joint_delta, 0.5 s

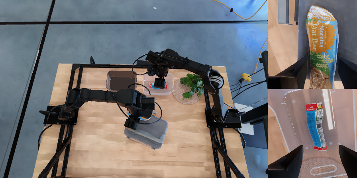R joints -31 120 110 -78 1 -19, 218 -109 132, 3 1 -100, 98 -21 2, 45. L joints -1 117 113 -76 3 15, -27 28 167, -6 -16 -98, -95 31 1, 36. Camera -253 37 1066, 39 2 -92, 2 -100 -1

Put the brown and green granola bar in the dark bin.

R500500500500500500499 L500499498502500500482
